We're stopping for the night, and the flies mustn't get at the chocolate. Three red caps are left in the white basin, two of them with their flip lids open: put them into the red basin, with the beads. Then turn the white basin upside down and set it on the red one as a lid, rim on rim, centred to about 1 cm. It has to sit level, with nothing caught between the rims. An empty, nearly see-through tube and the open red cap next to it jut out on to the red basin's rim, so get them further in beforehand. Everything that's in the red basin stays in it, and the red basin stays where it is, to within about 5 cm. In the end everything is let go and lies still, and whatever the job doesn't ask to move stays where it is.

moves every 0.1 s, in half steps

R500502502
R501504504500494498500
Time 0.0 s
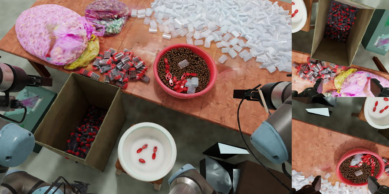C564 R593652328500588547400498505088 L413655339503589545400501506087

R501510510497486494500
R502516516495476491500
R503524524492466487500
R504532532492454483500
R504538540489444479500
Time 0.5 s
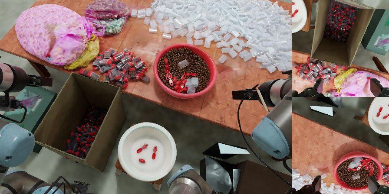C564 R593655331498590545400502491088 L413655339503589545400501506087

R502544546488434475500
R501552552488426473500
R498560559488418471500
R493570566486412470500
R488578570486404470500
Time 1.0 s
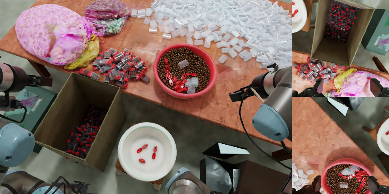C564 R593664338495593537412514454088 L413655339503589545400501506087

R482584573485398468500
R476592576485394468500
R470598577486390470500
R464604578486386470500
R458608577486384472500
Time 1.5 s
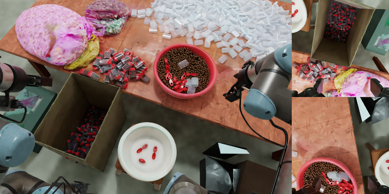C564 R589678350493596526453519414088 L413655339503589545400501506087

R452612573486382472500
R447616572486382474500
R443618567486384476500
R438618563487386478500
R435616558487390480500
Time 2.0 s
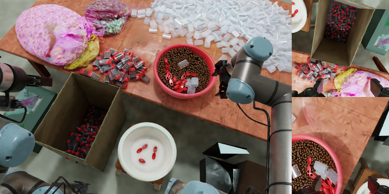C564 R582695360493599514513515402088 L413655339503589545400501506087

R435614552487394482500
R434610546488398484500
R435604539488404486500
R438598535488412488500
R443588528490422489500
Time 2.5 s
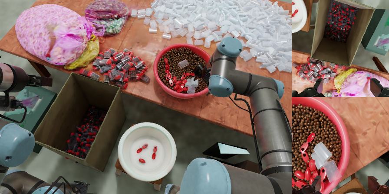C564 R573710366496600506558507419088 L413655339503589545400501506087

R449578523491432491500
R456566518493442493500
R466552515493454495500
R475538512495466497500
R485524508498478498500
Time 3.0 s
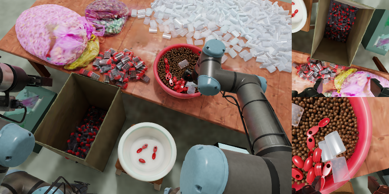C564 R566721369499600500581501442088 L413655339503589545400501506087

R491514505498488498500
R494506503500494498500
R496502503
hold
hold
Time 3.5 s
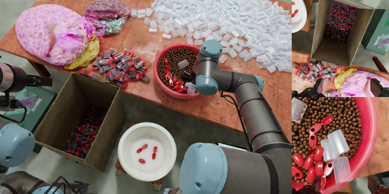C564 R565722369500600500583500445088 L413655339503589545400501506087

hold
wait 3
R500502500500498500464
R500504500500494502464
R500506500500492502464
R500508498500490502490
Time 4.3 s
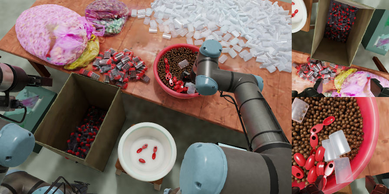C564 R565722369500600500584500446080 L413655339503589545400501506087

R500510498500490500472
R499510496498488500487
R499510496498488500500
R499508496498490500500
R499508496500492500500
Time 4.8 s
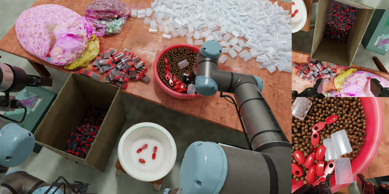C564 R565723369500600500587500451052 L413655339503589545400501506087

R499510496500492500500
R499510496500492500500
R500510498500490500500
R500510498500490500500
R500510498500490500500
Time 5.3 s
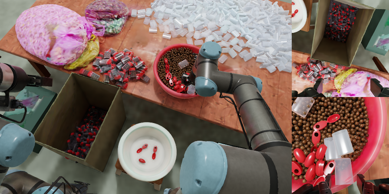C564 R565724369500600500589500455052 L413655339503589545400501506087

R499510496498492500500
R499510496498494500500
R499510496
R499510496500496500500
R499510496
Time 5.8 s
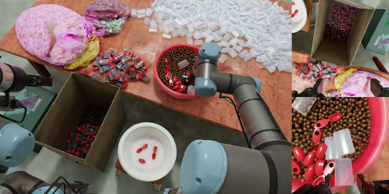C564 R565725369500600500591500458052 L413655339503589545400501506087

R500510498
R500508498
R500508498
R500510498
R499510496
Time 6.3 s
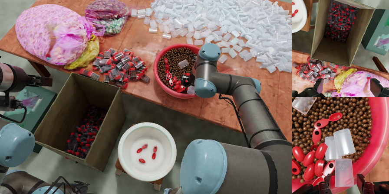C564 R565726369500600501591500459052 L413655339503589545400501506087

R499510496
R499510496
R500510498
R500510498
R500510498
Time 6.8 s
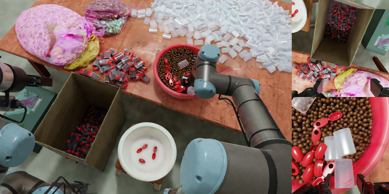C564 R565728369500600501591500459052 L413655339503589545400501506087

R500510498
R500510498
R500500500
hold
R500498498
R500496498
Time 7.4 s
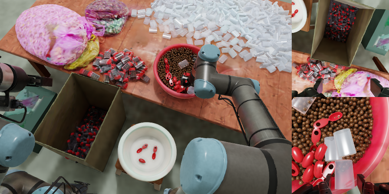C564 R565728369500600501591500459052 L413655339503589545400501506087

R500496498
R500494498
R500492498
R500492498502500500460
R500494498502500500460
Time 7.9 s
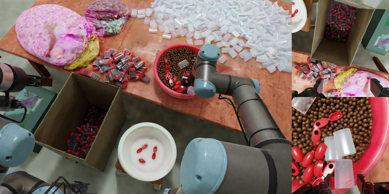C564 R565727369500600500591500459052 L413655339503589545400501506087

R500494498502500500460
hold
R500498498500500500460
R500500498500500500465
R500500500500500500466
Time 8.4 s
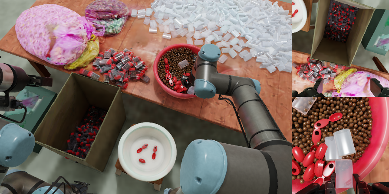C564 R565727369500600501591500459035 L413655339503589545400501506087

R500500500500500500466
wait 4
R500486500
R500472500
R500442500
R500416500
R500428500
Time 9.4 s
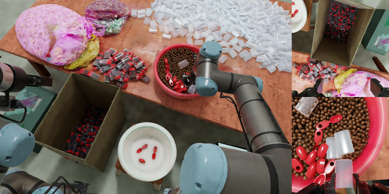C564 R565723369500600501591500459035 L413655339503589545400501506087

R500446500
R500468500
R500482500
R500490500
R500496500
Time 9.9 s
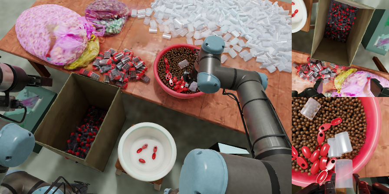C564 R565716369500600501591500459035 L413655339503589545400501506087

hold
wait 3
R499502506500502500490
R493502523500510500490
R485500549498522500490
R475500578498536500490
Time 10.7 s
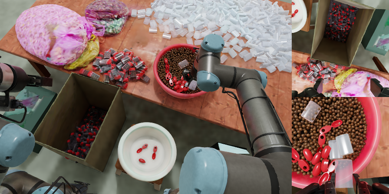C564 R564715372500600501590500455035 L413655339503589545400501506087

R464502604498550500490
R455504623498560500490
R446510635498566500490
R439514640498570500490
R434520634498568500490
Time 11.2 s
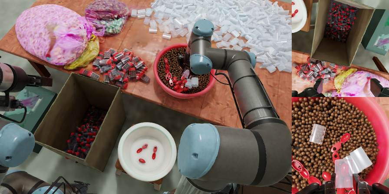C564 R557716390500600500572500431035 L413655339503589545400501506087

R434524622498564500490
R442524603498554500490
R454520575500542500490
R468516549500528500490
R482510527500516500490
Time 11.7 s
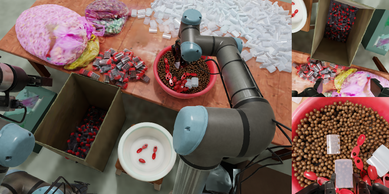C564 R550718404500600500553500415035 L413655339503589545400501506087

R490506514500508500490
R495504507
R498504502
hold
hold
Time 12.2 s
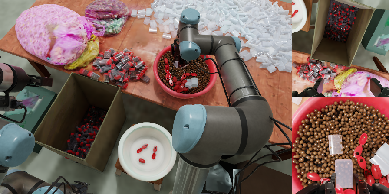C564 R549719405500600500550500413035 L413655339503589545400501506087

hold
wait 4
R500512500
R500524500
R500534500
R500544500
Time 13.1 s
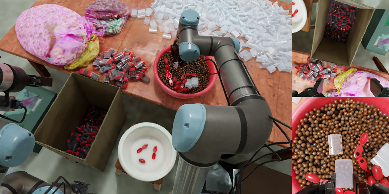C564 R549721405500600500550500413035 L413655339503589545400501506087

R500544500
R500546500
R500548500
R500548500
R500544500
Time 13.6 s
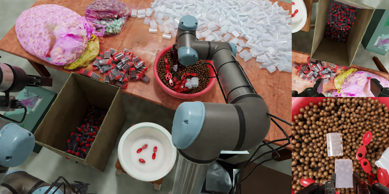C564 R549727405500600500550500413035 L413655339503589545400501506087

R500538500
R500528500500500500520
R500518500500500500520
R500510500500500500520
R500506498500500500520
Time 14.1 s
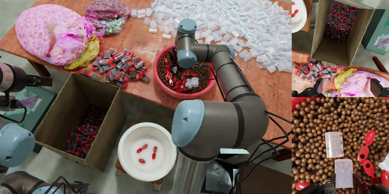C564 R549732406500600500550500413042 L413655339503589545400501506087

R500504498500500500520
R500502500500500500506
hold
hold
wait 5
R501472496500504500500
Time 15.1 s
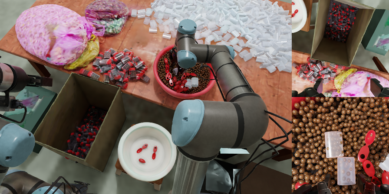C564 R549732405500600500550500413055 L413655339503589545400501506087

R501446494502506502500
R506432483504514501500
R511422474508522503500
R515430462512532502500
R517440451515538504500
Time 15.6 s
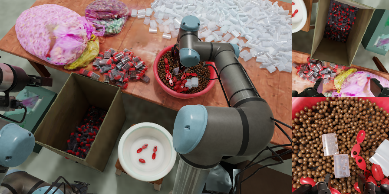C564 R550724403500600503542502409055 L413655339503589545400501506087

R515458460512532502500
R510472470510522503500
R508484483506514501500
R505492491504506501500
R503494495
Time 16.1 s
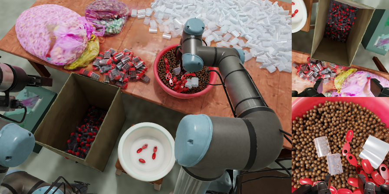C564 R551720399499600507532507405055 L413655339503589545400501506087

R502496498
hold
hold
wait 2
R503500494502506500500
R514500472506520499500
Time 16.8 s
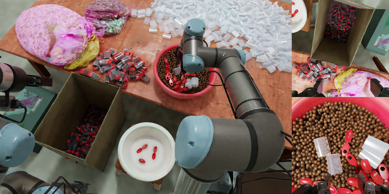C564 R551719398499600508531508405055 L413655339503589545400501506087

R526502440514538500500
R540504408521558503500
R544506385527568504500
R543508377527570506500
R536508394523558505500
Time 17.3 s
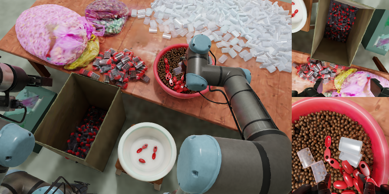C564 R557719385501598519504519402055 L413655339503589545400501506087

R524506424517542504500
R514506454510526503500
R507504475504514501500
R504502487502506502500
R501502494
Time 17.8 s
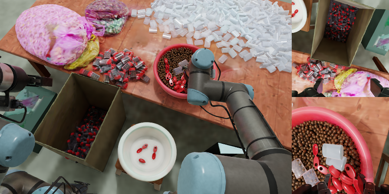C564 R559720378503597524489524404055 L413655339503589545400501506087

hold
hold
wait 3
R501512504
R501524504
R501524504
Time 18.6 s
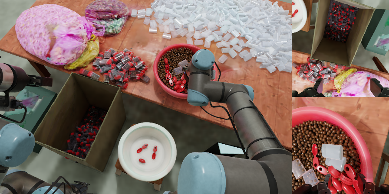C564 R559721377502597524489524404055 L413655339503589545400501506087

R501530504
R500534502
R500534502
R500536502
R500532502
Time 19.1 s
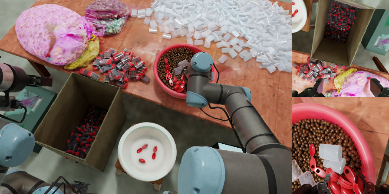C564 R559725378502597524489524404055 L413655339503589545400501506087

R500530502
R500524502
R500520502
R500514502
R500510502
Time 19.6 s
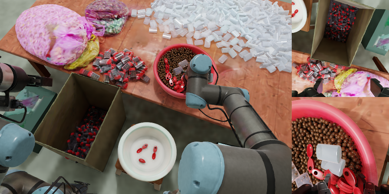C564 R559729378502597524489524404055 L413655339503589545400501506087

R499506504
R499504508
R496502513
R494500517
R492500517
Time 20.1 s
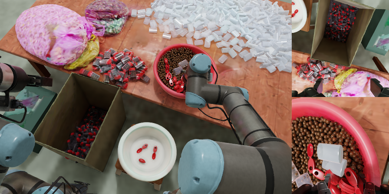C564 R559729380502597524489524404055 L413655339503589545400501506087

R492500515
R493498511
R493496509
R493494505
R490494501
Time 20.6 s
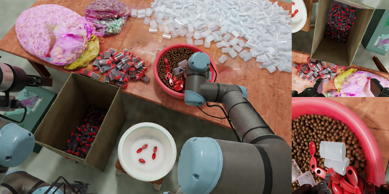C564 R558729381502597524489524404055 L413655339503589545400501506087

R488492500
R486492498
R484492500
R482492501
R482492504
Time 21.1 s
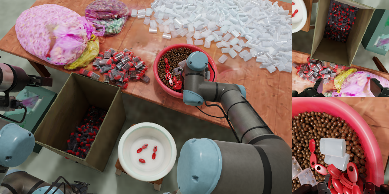C564 R556729381502597524489524404055 L413655339503589545400501506087

R483494506
R483494508
R483496510
R484498512
R484498512
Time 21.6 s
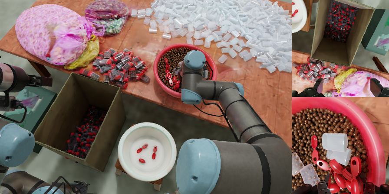C564 R553728382502597524489524404055 L413655339503589545400501506087

R486498514
R486498514
R488498514
R490498514
R493498509
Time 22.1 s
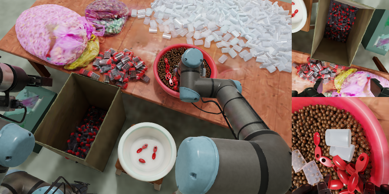C564 R551728385502597524489524404055 L413655339503589545400501506087

R495496507
R493464493496504501489
R488432484494508501489
R475410453486516502489
R462396429480526505490
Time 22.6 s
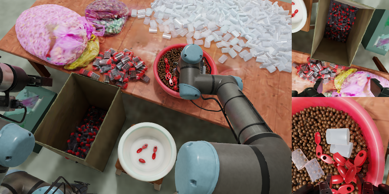C564 R550723384502597522487522403050 L413655339503589545400501506087

R450394404473534506494
R442396385469540508500
R453420408475532506500
R467444434482522504500
R480466460490512501500
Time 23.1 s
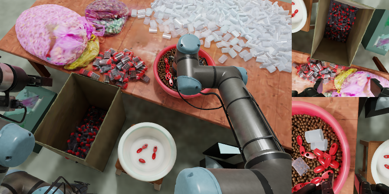C564 R543709370502600508470508405044 L413655339503589545400501506087

R491480479496506501500
R495488491
R497492496
R500496498
hold
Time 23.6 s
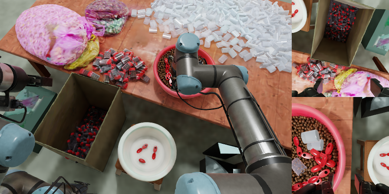C564 R542707368502600506468507406044 L413655339503589545400501506087

hold
hold
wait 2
R494512499
R474538489498502500500
R446580473
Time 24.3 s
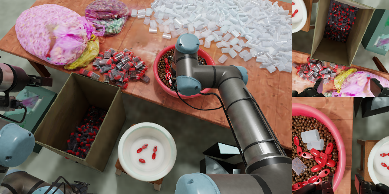C564 R541708367502600507468507406044 L413655339503589545400501506087

R414628449496504503500
R386672419496504503500
R363708384494506503500
R389668398496504503500
R384682367494506503500
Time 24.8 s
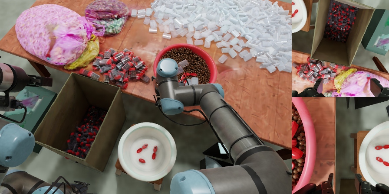C564 R525732356501600505466505406044 L413655339503589545400501506087

R386690334494506503500
R410650361494506503500
R411660329494506501500
R420658303494506501500
R441624337496504501500
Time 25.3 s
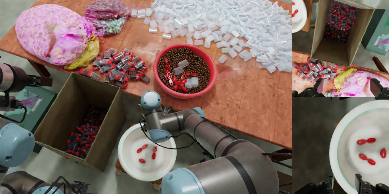C564 R511757333500600503463502407044 L413655339503589545400501506087

R448622315496504501500
R461612308496506501500
R473602304496506501500
R483586319496506501500
R492564356
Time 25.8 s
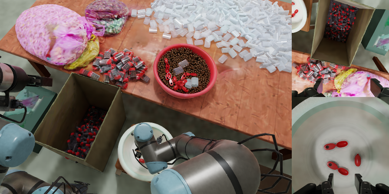C564 R505773305500600501461501408044 L413655339503589545400501506087

R497540404
R498522442
R500512470
R500506484
R499504492
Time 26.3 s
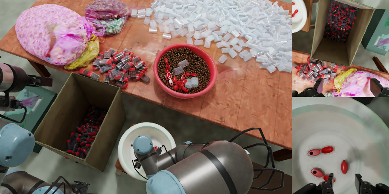C564 R505777296500600501460500408044 L413655339503589545400501506087

R499502496
hold
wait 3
R500512500
R500524500
R500536500500498500500
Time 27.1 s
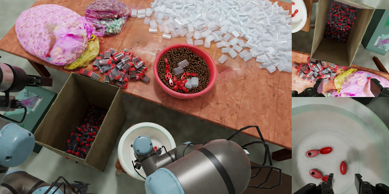C564 R505778295500600500460500409044 L413655339503589545400501506087

R498542500
R498540500
R498542498
R498544498500498500500
R498546500
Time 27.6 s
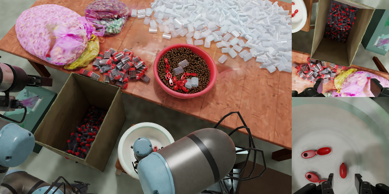C564 R504784295500600500460500408044 L413655339503589545400501506087

R498548500500496500500
R498542500
R498542500
R498544502
R498540502
